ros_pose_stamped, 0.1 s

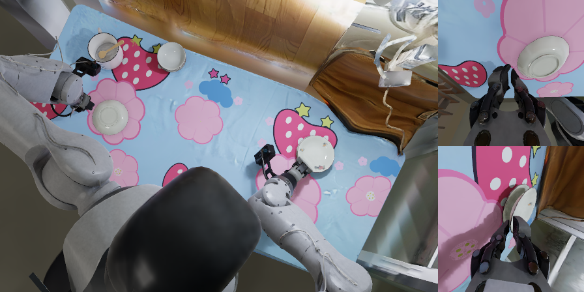R 451 -70 42, 74 1 -67, 67 -1 74, 7. L 78 519 40, 1 0 -100, 39 -92 0, 0. Camera 149 -18 1470, 10 11 -99, 74 -67 0
right_pose: {position: {x: 0.4510, y: -0.0698, z: 0.0424}, orientation: {x: 0.649, y: 0.644, z: 0.290, w: 0.283}}
right_gripper: {position: 0.0065}
left_pose: {position: {x: 0.0776, y: 0.5190, z: 0.0401}, orientation: {x: 0.980, y: 0.199, z: 0.002, w: 0.002}}
left_gripper: {position: 0.0000}

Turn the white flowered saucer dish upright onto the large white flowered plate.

right_pose: {position: {x: 0.4499, y: -0.0687, z: 0.0347}, orientation: {x: 0.648, y: 0.645, z: 0.290, w: 0.284}}
right_gripper: {position: 0.0000}
left_pose: {position: {x: 0.0777, y: 0.5190, z: 0.0401}, orientation: {x: 0.980, y: 0.199, z: 0.003, w: 0.003}}
